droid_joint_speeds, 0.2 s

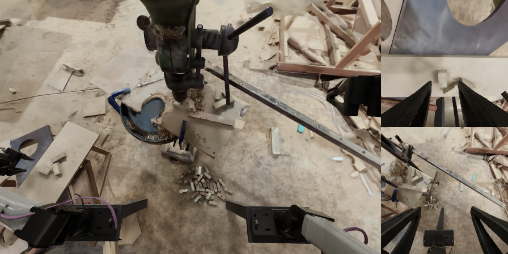R joints -14 74 92 -79 -6 -11, 274 -359 315, 48 -2 -88, -2 -100 1, 90. L joints 67 169 127 -58 2 -3, 187 732 -165, -3 -16 -99, 94 -35 3, 47. Camera 96 -15 612, 35 0 -94, 1 -100 1

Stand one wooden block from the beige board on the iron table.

[0.00, 0.00, 0.00, 0.00, 0.00, 0.00, 0.00, 0.00, -0.02, -0.04, 0.02, -0.01, -0.01, 0.49]
